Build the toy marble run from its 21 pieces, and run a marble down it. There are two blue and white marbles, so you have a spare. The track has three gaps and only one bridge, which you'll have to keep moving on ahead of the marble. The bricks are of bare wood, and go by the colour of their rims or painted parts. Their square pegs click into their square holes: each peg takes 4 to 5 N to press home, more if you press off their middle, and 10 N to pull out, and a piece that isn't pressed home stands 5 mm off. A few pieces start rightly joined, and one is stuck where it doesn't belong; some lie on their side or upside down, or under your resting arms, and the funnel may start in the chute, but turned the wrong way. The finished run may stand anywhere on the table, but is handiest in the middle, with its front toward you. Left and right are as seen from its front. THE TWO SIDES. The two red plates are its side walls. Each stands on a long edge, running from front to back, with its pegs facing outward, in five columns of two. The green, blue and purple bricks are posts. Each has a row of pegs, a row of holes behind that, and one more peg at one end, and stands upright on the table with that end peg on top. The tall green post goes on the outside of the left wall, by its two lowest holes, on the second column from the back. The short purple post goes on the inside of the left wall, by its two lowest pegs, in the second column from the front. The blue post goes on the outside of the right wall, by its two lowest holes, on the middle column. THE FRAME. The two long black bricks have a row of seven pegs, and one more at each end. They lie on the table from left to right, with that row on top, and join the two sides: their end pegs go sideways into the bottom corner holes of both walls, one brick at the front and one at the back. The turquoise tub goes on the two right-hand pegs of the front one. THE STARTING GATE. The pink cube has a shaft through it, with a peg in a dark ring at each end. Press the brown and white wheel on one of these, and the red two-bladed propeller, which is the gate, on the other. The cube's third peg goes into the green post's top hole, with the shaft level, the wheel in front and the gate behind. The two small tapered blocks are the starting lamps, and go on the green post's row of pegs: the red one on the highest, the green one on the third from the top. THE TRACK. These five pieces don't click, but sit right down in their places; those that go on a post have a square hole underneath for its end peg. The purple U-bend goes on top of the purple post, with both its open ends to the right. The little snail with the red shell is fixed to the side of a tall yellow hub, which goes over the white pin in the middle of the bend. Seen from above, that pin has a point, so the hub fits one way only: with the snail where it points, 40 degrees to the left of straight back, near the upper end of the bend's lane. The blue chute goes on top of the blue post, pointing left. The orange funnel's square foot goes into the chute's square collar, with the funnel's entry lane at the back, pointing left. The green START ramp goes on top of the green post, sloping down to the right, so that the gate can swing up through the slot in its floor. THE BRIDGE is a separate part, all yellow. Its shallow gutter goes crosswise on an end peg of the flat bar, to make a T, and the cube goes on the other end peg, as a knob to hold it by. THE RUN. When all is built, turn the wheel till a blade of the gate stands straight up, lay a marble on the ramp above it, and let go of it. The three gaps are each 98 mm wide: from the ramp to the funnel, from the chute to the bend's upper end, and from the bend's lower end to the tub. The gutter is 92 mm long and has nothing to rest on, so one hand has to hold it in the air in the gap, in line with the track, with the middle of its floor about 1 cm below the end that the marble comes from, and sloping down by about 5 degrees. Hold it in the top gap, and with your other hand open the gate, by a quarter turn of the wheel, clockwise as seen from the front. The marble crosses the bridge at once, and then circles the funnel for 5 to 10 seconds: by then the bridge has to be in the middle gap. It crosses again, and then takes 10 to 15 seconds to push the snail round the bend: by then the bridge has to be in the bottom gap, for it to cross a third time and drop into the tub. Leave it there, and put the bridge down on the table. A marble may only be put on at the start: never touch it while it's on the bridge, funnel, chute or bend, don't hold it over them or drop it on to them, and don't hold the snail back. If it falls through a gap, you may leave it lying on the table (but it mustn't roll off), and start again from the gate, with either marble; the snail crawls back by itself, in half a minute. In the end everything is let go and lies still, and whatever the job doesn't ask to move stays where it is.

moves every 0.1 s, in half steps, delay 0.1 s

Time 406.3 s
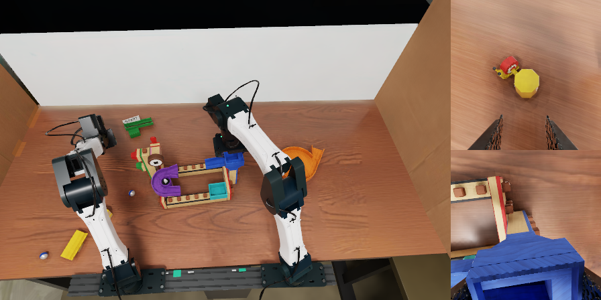C556 R511699379509599512598489514065 L379728416473571564592500539032

R502504498 L498494504
R502504498 L498494504
R502504498 L498494504
R502504498 L498494504
R502504498 L498494504
R502504498 L498494504
R502504498 L498494504
R502504498 L498496502
R502504498
R500504498
R502504498
R500502498500500500518
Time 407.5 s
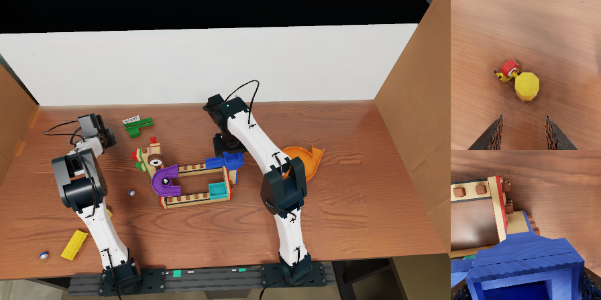C556 R511699379509599512598489514065 L379727416473571565592500539032

R498502498500500500518
R498490502504500502515 L498504506
R485468521516500509500 L497510510
R485452523521500511500 L493520520
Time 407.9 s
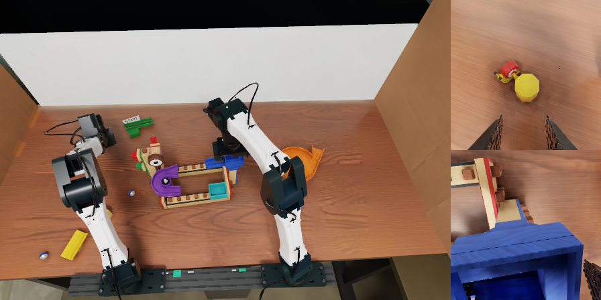C556 R513701376513599506598486514082 L378727417472571565592500539032

R483438525525500515500 L491528524
R482410527533500520500 L491532525
R480382527541500524500 L491530525
R492366540551510527500 L491526525502500500500
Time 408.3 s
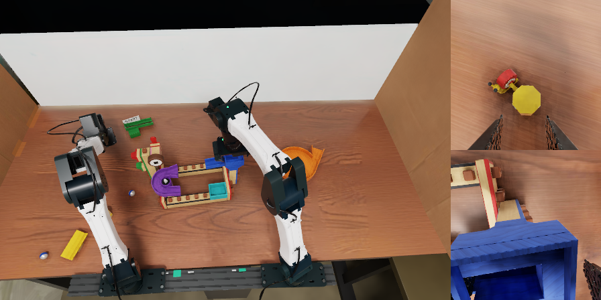C556 R513699376512599509598487514082 L377731421472571565592500539032

R503364550555518527500 L491522524
R520408563547532521500 L493520518
R536450578537542514500 L495516514
R534472568527536510500 L497510510
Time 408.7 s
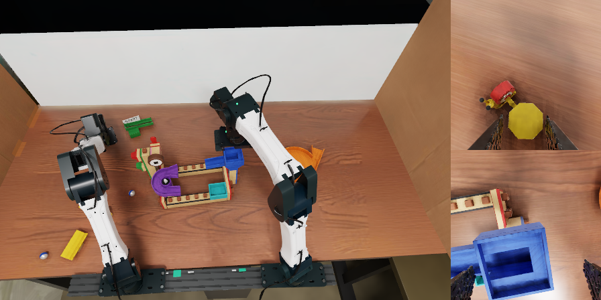C556 R514687380506597524600493504082 L375735424472570566592500539032

R538492564522538507500 L498506506
R540510566518540505500 L500504504
R539516560514536505500 L500504502
R544524563514538503460 L500506502
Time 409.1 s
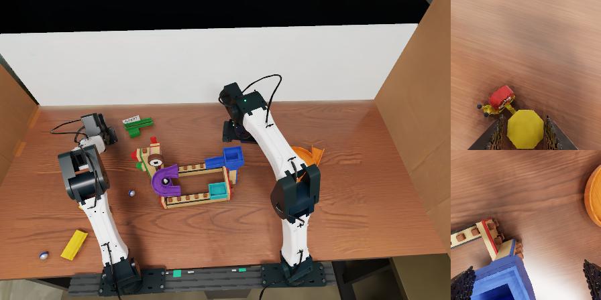C556 R521689387510595529599494485082 L375735425472570566592500539032

R548528565516542503460 L500506500
R543520559516538501470 L500506500
R549524557516540501487 L500506500
R553526559518540501494 L500506500
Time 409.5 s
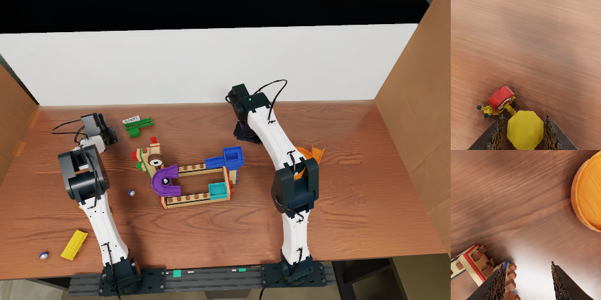C556 R529696393517595527594493466033 L375736425472570566592500539032

R551522553516536501500 L500504500
R557526551516540499500 L500504500
R559528553518542499500 L500504500
R553522549518538499500 L500504500
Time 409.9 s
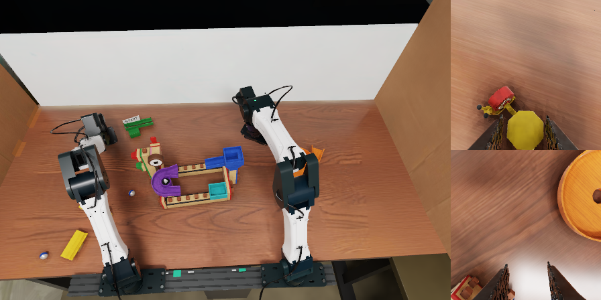C556 R537702398524594526586492450030 L375736425472570566592500539032

R561526548516538499500 L500506500
R565526548518540499500 L500504500
R560524543518536499500 L500504500
R564528540518538497500
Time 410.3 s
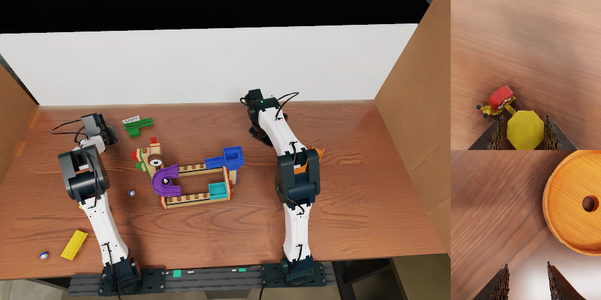C556 R546709401530592523575492434030 L375736425472570566592500539032

R562526540520538497500
R560524538518536497500
R556522533516532497500
R546518533518528497500
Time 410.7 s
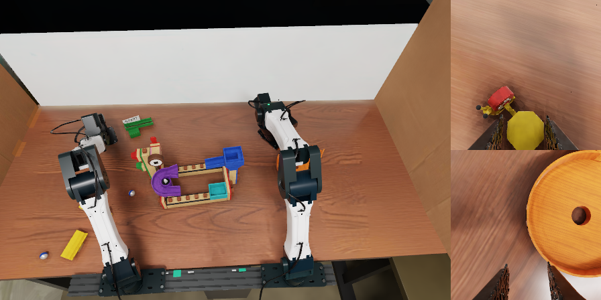C556 R555716403536591520562493422030 L375736425472570566592500539032

R538514532518524497500
R534510530516520497500
R526504530514514497500
R520502529514510499500
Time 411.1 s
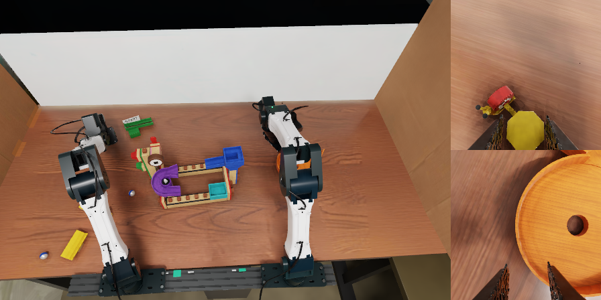C556 R560720403539590518553494416030 L375736425472570566592500539032

R514504529514508499500
R512506529512506499500
R512508529512506499500
R512508529512504499500
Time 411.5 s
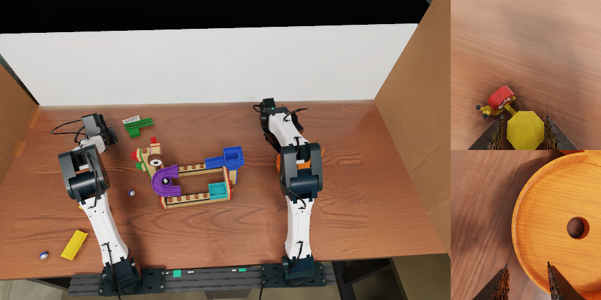C556 R561722403540590518551494414030 L375736425472570566592500539032

R512504529512504499500
R512498529512504499500
R512494529512504499500
R510492529512504499500
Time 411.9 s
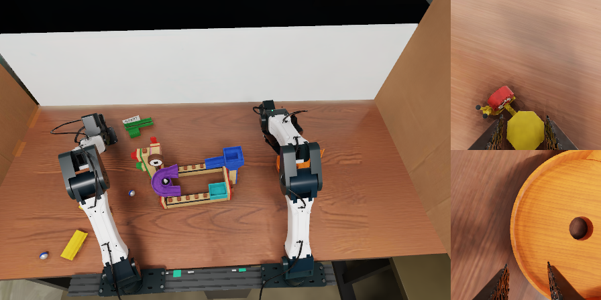C556 R561724403540590517551494414030 L375736425472570566592500539032

R510490529514504499500
R510490531514504499500
R510490529512504499500
R510488531512504501500
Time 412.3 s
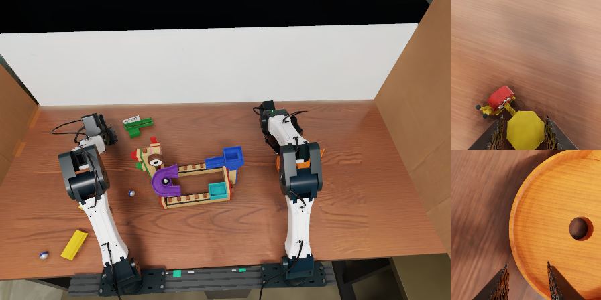C556 R562725403540590517551494414030 L375736425472570566592500539032

R510488531514504501500
R510486531514504501500
R508486531512504501500
R508486531512502501500
R508486531514502501500
R508486531514502499500
R510494533514502501500 L500500500500500500468
R514500535514502501500 L500500500500500500468
R518510537512502501500 L502500500500500500479
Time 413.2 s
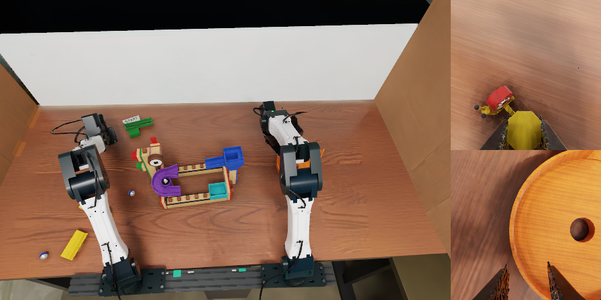C556 R562725404540590518550495414030 L375736425472570566592500539022

R520516535512502501500 L502500500500500500479
R518516533510500499500 L500500500500500500479
R514512531510500499500
R512508533510498501500
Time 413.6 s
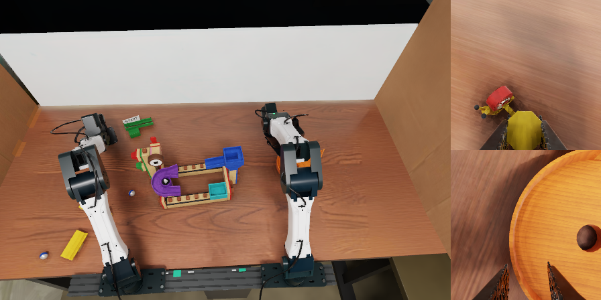C556 R564729405540590518549496413030 L375736425472570566592500539022

R514506533510498501500
R514504533510498501500
R512506533510498501500
R512506533510498501500
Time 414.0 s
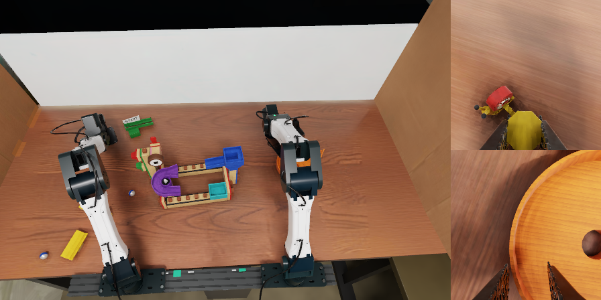C556 R565731406541589519549496413030 L375736425472570566592500539022

R510504531510498501500
R510500531510498501500
R508494529510498501500
R506494528510498501500
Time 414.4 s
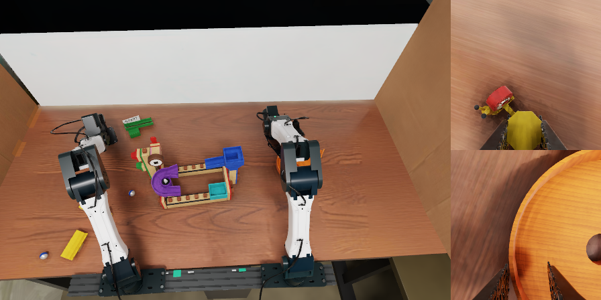C556 R565733406541589519549496413030 L375736425472570566592500539022

R506492528510498501500
R506490530510498501500
R506490530510498501500
R506490530510498501500
R506490530510498501500
R506490530510498501500
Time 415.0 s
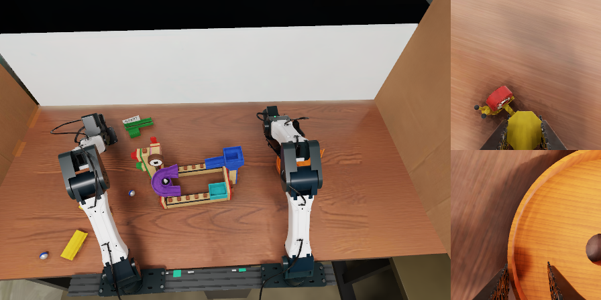C556 R565733406541589519549496413030 L375736425472570566592500539022

R504490528508498500500
R503488524508498500500
R499486522508500500500
R499484520508500500500
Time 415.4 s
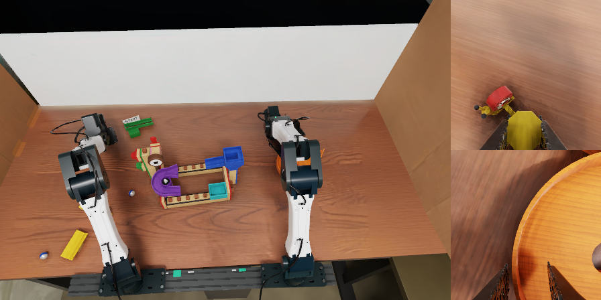C556 R566734407541589520550497413030 L375736425472570566592500539022

R499484518508500500500
R499484518508500500500
R499484518508500500500
R499486516506500500500
R499484516506500500500
R499486514506500500500
R499488512
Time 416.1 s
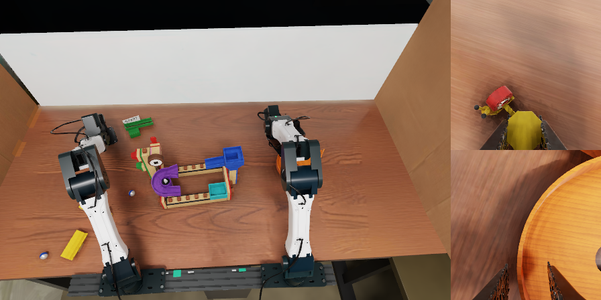C556 R566733408541589521550498414030 L375736425472570566592500539022

R499490512
R499490512
R499490512
R499490512
R499490512
R499490510
R500494506
hold
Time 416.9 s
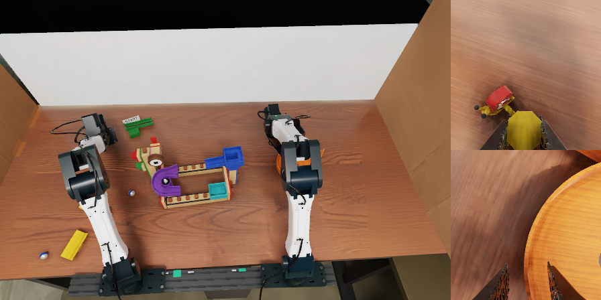C556 R566732409540589523550499413030 L375736425472570566592500539022

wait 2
R500506502 L500490500
R500514502 L502480500
R500520500 L502466500
R500526494 L500454500
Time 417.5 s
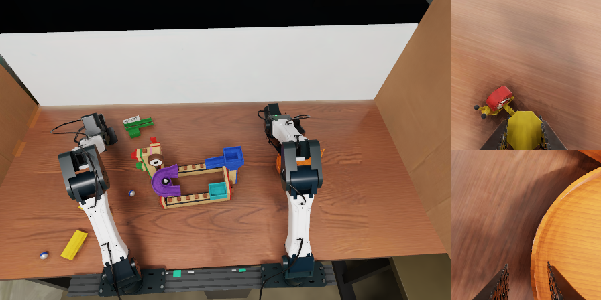C556 R566732411540588524550501414030 L375736425473571565592500539022

R501524490 L502428498
R503520486 L502404494
R503518484 L505378488508500502490
R503518484494500500500 L505354488514500505490
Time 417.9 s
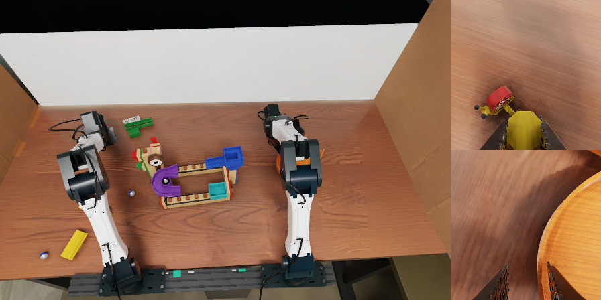C556 R566733412540588526550502414030 L376734423474575561592500539022

R501518484494500500500 L505350488516500507490
R503518482494500500500 L507356480514500505490
R501518482494500500500 L512370471510500505490
R503520482492500500500 L514374467510500505490
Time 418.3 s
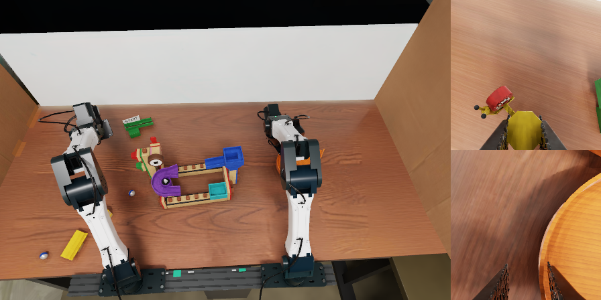C556 R566733412540588526550503414030 L377719420474574563592500539022

R503520480492500500500 L514374463510500505490
R501520480492500500500 L517380457510500505490
R501518480492500500500 L519386453508500502490
R503518480492500500470 L521394445508500502490
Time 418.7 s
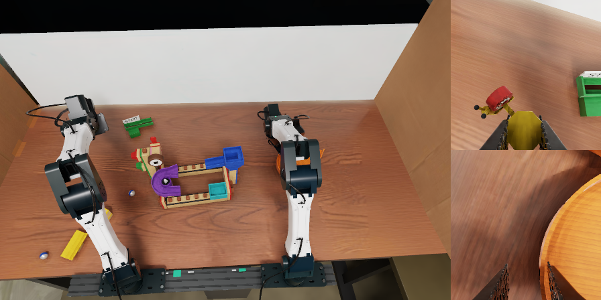C556 R566733412540588526550503414030 L380704414474572564592500539022

R501518480492500500470 L523400441506500502490
R501518482492500500492 L526406437
R501518480492500500500 L530416434
R501518482492500500500 L534424432
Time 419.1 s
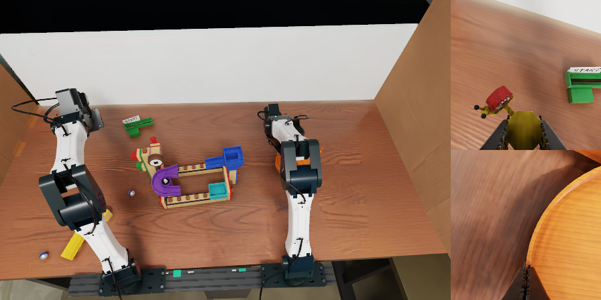C556 R566733412540588526550503414003 L383689407473571565592500539022

R501518480492500500500 L536430430
R501518480492500500498 L550440435
R501518480492500500498 L565448442500502500490
R501518480492500500498 L573458444498504498490
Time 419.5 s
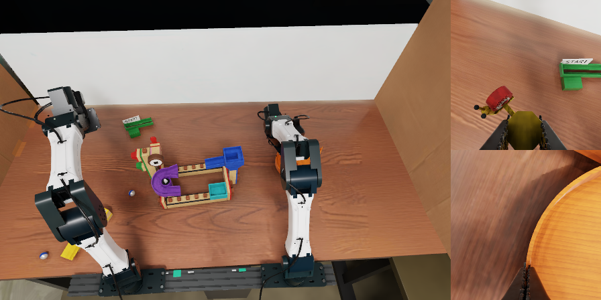C556 R566733412540588526550503414003 L387679397473571565592499538022

R501518480492500500498 L585468451
R501518480492500500498 L585476453498504500490
R501518482492500500498 L587482453
R501518482492500500498 L583484449496502502490
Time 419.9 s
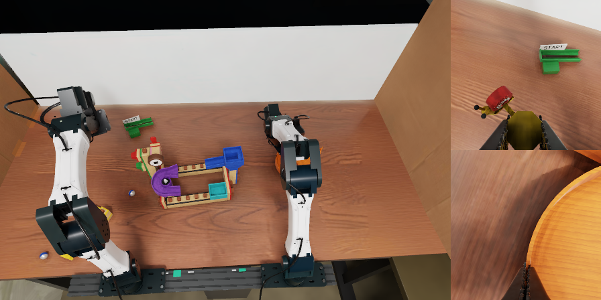C556 R566733412540588526550503414003 L401674391478572566594498534022

R501516484494500500498 L581486445
R501516484494500500498 L577486442498500502490
R501518482494500500498 L574488438498500502490
R501518482492500500498 L568492434498500502490
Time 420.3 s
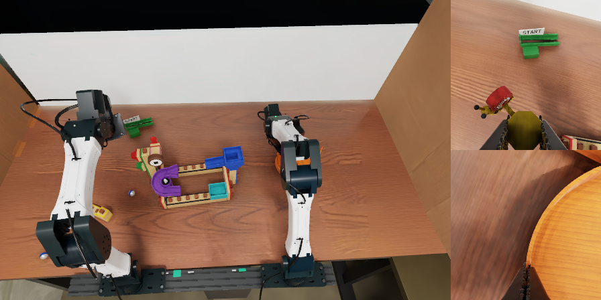C556 R566733412540588526550503414003 L415672385482574565596497529022

R501518482492500500498 L566494434498500502490
R501516484494500500498 L562494429498500502490
R501516486494500500498 L558496425498500504490
R501518484492500500498 L555498423498500504490
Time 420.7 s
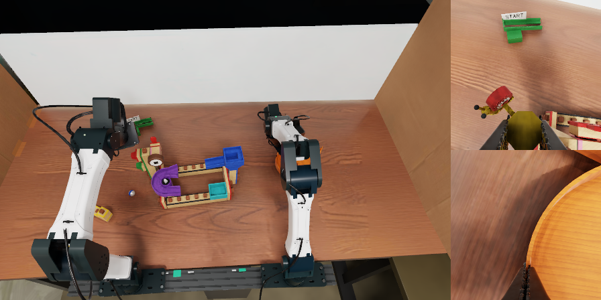C556 R566733412540588527550503414003 L428670376486575564597497525022

R501516484492500500498 L549500419500500504490
R501516486494500500498 L543502416500500504490
R501516486494500500498 L539504414500500506490
R501516486494500500498 L531504414502500506490
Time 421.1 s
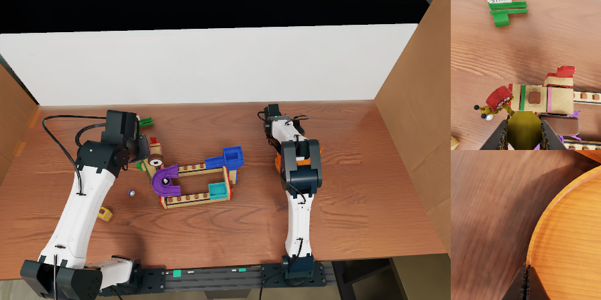C556 R566733412540588527550503414003 L439670364489576564598497520023

R501516484492500500498 L525508411502500506490
R501516484492500500498 L519510411502500506490
R501516486494500500498 L511512410504500506490
R501516486494500500498 L503516410504502506490
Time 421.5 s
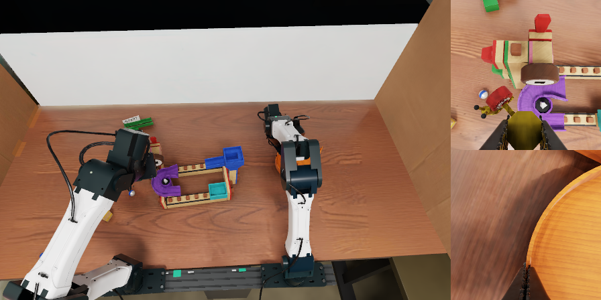C556 R566733412540588527550503414003 L446670350492576564599498514023

R501516486494500500498 L497516410506502508490
R501516484494500500498 L495530418508504508490
R501516484492500500498 L494544426510506507490
R501518484492500500498 L489544445510502507490
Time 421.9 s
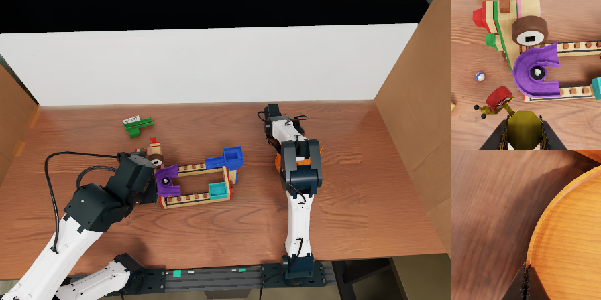C556 R566733412540588527550503414003 L449673335497575566600499506023

R501516486494500500498 L496542494508498506490
R501516486494500500498 L504542536506492506490
R501516486494500500498 L515552557502494508490
R501516484492500500498 L509562561497498512490
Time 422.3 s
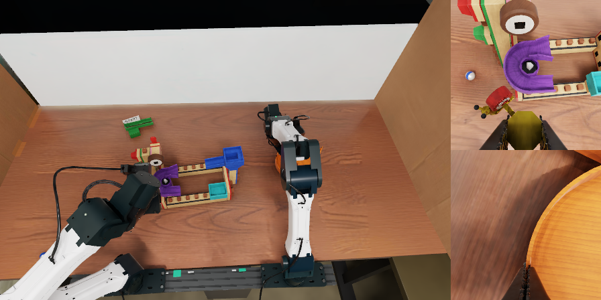C556 R566733412540588527550503414003 L452678335499572570600496505023

R501518484492500500498 L505564560497502512490
R501516486494500500498 L503562556495504510490
R501516486494500500498 L499562552495506510490
R501516486494500500498 L495562546495506510490
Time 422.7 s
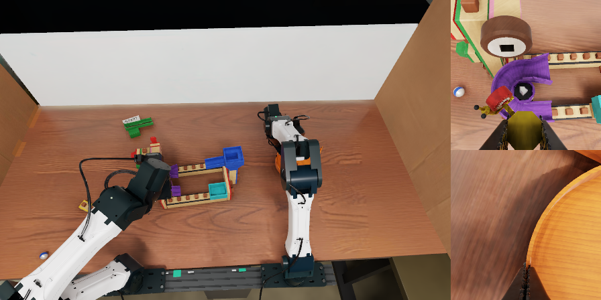C556 R566733412540588527550503414004 L455686348496571570600497508023

R501516486492500500498 L492558534495508510490
R501516484492500500498 L491550524496508508490
R501516486494500500498 L491546518496506508490
R501516486494500500498 L491542512496506508490
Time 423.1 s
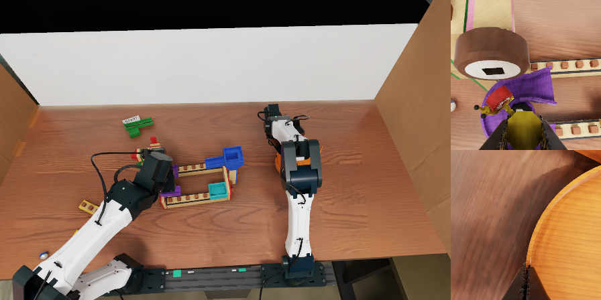C556 R566733412540588527550503414004 L455693356496571570600499507023

R501516486494500500498 L492538508496504508490
R501516486494500500498 L490530503498504506490
R501516484492500500498 L490528499500502506490
R501516484492500500498 L490528495
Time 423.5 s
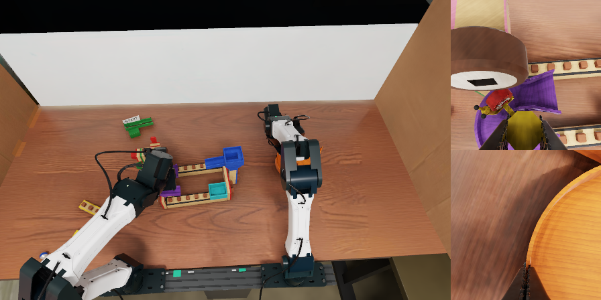C556 R566733412540588527550503414004 L455696359497572569600499505023

R501516486494500500498 L490530493498502506490
R501516486494500500498 L490532493498500506490
R501516486494500500498 L490530493498500506490
R501516484492500500498 L490524491498502506490
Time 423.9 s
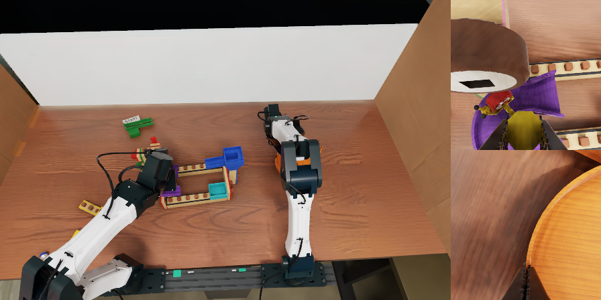C556 R566733412540588527550503414004 L454699360497571570600500505023

R501516484492500500498 L490518491498500506490
R501516486494500500498 L490516491
R501516486494500500498 L492514492
R501516486494500500498 L492514492
R501516486494500500498 L492514492
R501516484492500500498 L492514492
R501516484492500500498 L490514491
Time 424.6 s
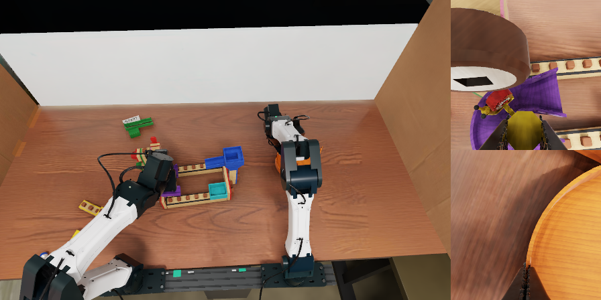C556 R566733412540588527550503414004 L454700360497572569600500505023

R501516486494500500498 L492510494
R501516486494500500498 L494502496
R501516486494500500498 L494500498
R501516486494500500498 L494500498
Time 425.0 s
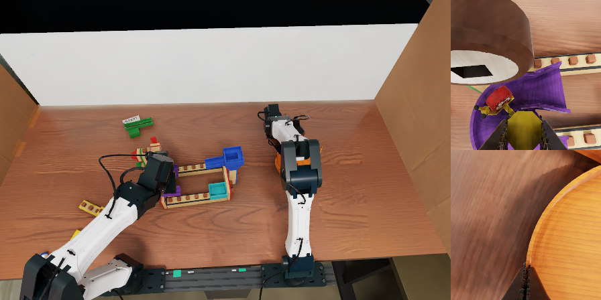C556 R566733412540588527550503414003 L454702359496573569600501505023

R501516484492500500498 L494500498
R501516484492500500498 L494500498
R501516486494500500498 L494500498
R501516486494500500498 L494498498
R501516486494500500498 L496496498
R501516484492500500498 L496496500
R501516484492500500498 L498496500
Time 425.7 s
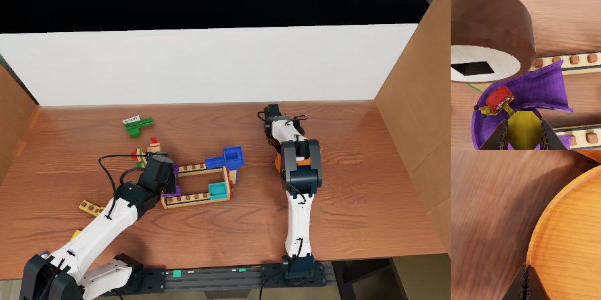C556 R566733412540588527550503414003 L454702359496573569600502504023

R501516486494500500498
R501516486494500500498
R501516486494500500498
R501516484492500500498
R501516484492500500498
R501516486494500500498
R501516486494500500498
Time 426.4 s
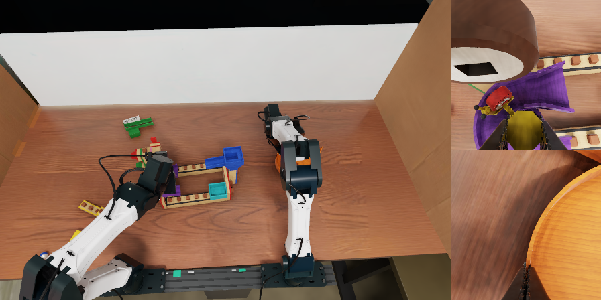C556 R566733412540588527550503414003 L453702359495572569600502505023

R501516486494500500498
R501516486494500500498
R501506484492500500498
R501498484492500500498
R501484486494500500498
R501470490
R492444502500496502498
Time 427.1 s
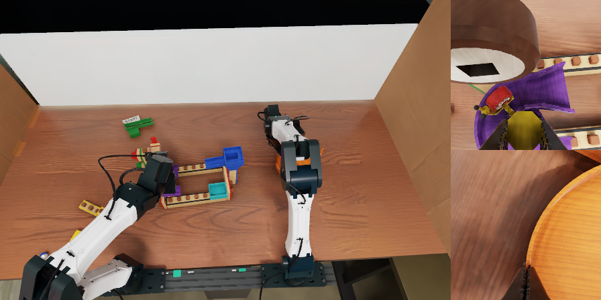C556 R566734410541588523550499413004 L453701359495572569600502505023

R483418513504490502498
R464394528510478507498
R448376537514468507498
R446378537516468507498
